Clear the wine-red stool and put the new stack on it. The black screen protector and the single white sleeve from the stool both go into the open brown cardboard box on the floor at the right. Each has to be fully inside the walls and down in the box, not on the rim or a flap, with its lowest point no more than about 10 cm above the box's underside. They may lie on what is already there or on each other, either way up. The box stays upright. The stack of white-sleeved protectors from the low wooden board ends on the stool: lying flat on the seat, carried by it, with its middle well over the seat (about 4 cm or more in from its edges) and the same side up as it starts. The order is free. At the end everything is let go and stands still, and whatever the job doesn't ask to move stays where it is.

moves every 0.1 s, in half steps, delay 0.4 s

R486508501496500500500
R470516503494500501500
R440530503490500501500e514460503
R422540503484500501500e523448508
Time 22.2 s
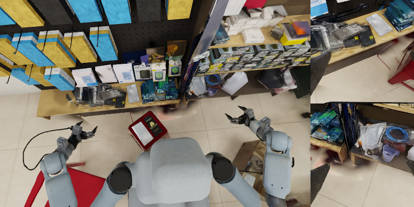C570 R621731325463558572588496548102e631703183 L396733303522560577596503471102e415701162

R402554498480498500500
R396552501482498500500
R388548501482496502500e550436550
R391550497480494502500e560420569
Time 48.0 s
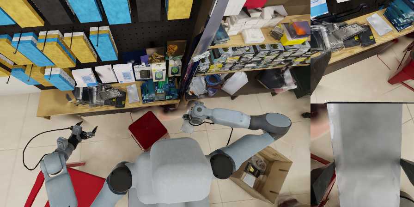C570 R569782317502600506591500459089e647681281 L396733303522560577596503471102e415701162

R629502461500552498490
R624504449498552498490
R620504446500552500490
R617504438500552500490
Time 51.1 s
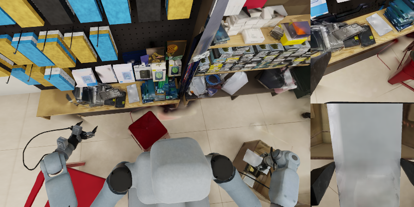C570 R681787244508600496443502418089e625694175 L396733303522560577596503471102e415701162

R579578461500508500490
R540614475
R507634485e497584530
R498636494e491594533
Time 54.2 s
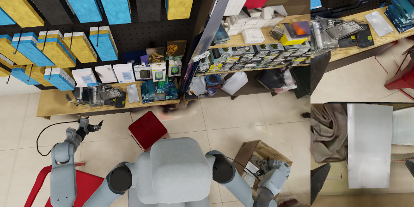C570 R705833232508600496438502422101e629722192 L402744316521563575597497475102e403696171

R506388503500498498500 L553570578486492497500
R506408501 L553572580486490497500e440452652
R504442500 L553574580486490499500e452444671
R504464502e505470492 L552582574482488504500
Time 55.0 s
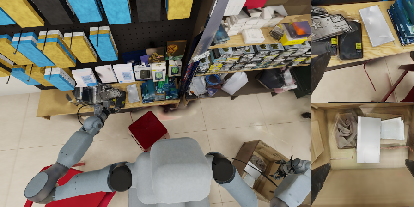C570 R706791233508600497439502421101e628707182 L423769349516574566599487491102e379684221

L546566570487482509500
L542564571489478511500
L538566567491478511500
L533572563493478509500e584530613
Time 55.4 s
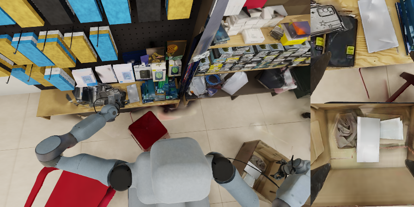C570 R706790233508600496439502421101e629704181 L434784363506582557600491503102e382679257

L517578557496486504500e571530584
L502580550
L487566531
L490546519
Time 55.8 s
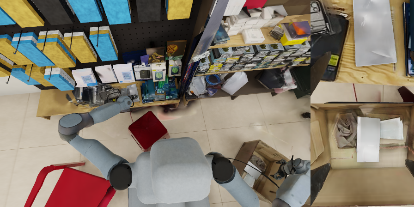C570 R706790233508600496439502421101e629704181 L444797377493586551598498518102e395682284

L495520510e517500515
Re502490500 L496506504e511492509
Re502490500 L496498502
L498498502
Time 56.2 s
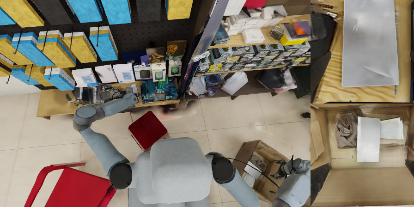C570 R706790233508600496439502421101e629704181 L446810385490586549598499522102e406688296

hold
hold
L499512512
L498524524
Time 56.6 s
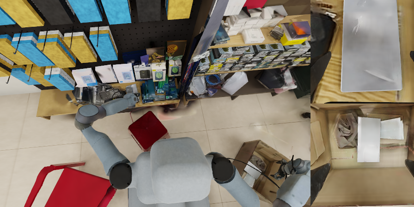C570 R706790233508600496439502421101e629703181 L445812386489586549598500522102e408689297

L496530524
L494528523e532504525
L496524518e532496525
L491518515
L491516511
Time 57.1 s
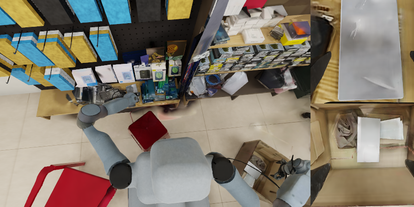C570 R706790233508600496439502421101e629703181 L445815389489586550598500522102e410690299

L493518509
L498514502500500502478e515500511
L498506500500500502478e511494509
L500502500500502500483
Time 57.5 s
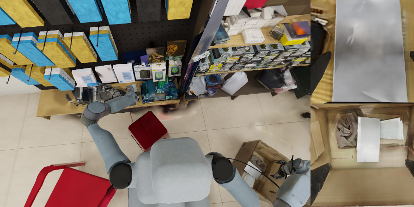C570 R706790233508600496439502421101e629703181 L445819392489586550598499522102e415691303

L500500500500500500486
L498500500500500500486
L498500498500500500486
hold
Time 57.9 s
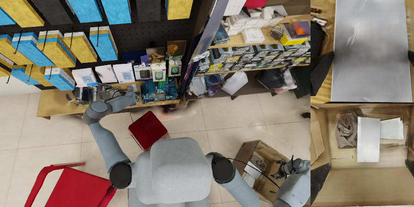C570 R706790233508600496439502421101e629703181 L444821393489586550598500522094e417691304

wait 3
L500482498
L501462494
L501426490
L505404486
L511390461e459420467
L517390434
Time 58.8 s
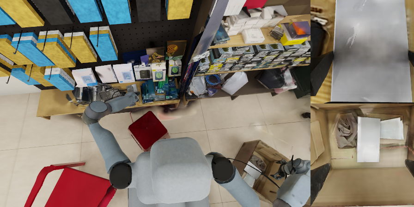C570 R706790233508600496439502421101e629703181 L444819392489586550598500522094e415689303

L522410404
L527426387
L542452382498520498490
L553466387498536498490
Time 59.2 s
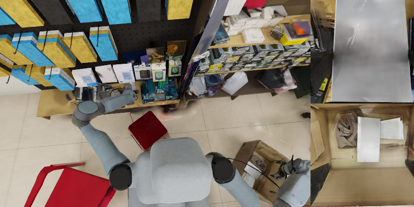C570 R706790233508600496439502421101e629703181 L444800387488586550597500522094e408677298

L557486389498546500490e452492434
L563496390498550500490e457502437
L565502388498550498490
L565500390498550498490
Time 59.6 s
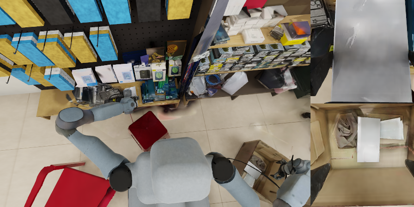C570 R706790233508600496439502421101e629703181 L448787366493586551599500514094e398667285

L563500390498550498490
L561500392498552498490
L559500393498550500490
L559500393498550500490
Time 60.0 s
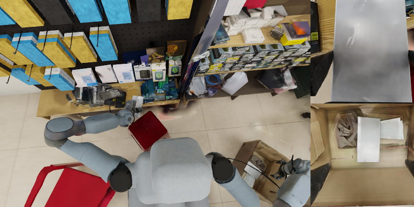C570 R706790233508600496439502421101e629703181 L460786346510586550598501478094e390666273

L560504397498550498490e488506473
L554510401498548500490e493508485
L544532424498532500490
L537552443496516500490
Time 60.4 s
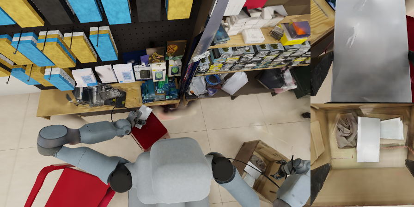C570 R706790233508600496439502421101e629703181 L472786325528586543583501444094e386665266

L519550468498506500490
L511538487
L502526498
L500520500
